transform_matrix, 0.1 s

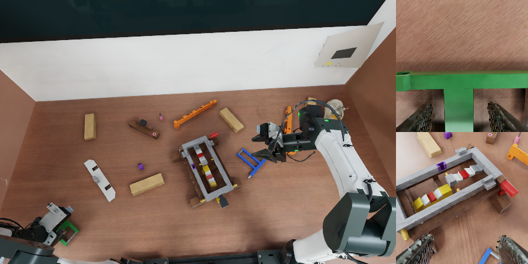R 344 -169 213, 19 80 -57, 97 -23 0, 50. L 155 548 15, 23 -14 -96, -62 -78 -3, 45. Camera 57 43 865, 48 -3 -88, -7 -100 -1
right matrix: 0.134 0.972 0.192 0.344 0.559 -0.234 0.795 -0.169 0.818 0.000 -0.575 0.213; gripper: 0.050
left matrix: 0.749 -0.623 0.225 0.155 -0.608 -0.781 -0.140 0.548 0.263 -0.032 -0.964 0.015; gripper: 0.045

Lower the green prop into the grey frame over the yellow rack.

right matrix: 0.137 0.972 0.192 0.343 0.559 -0.236 0.795 -0.169 0.817 -0.002 -0.576 0.213
left gripper: 0.041
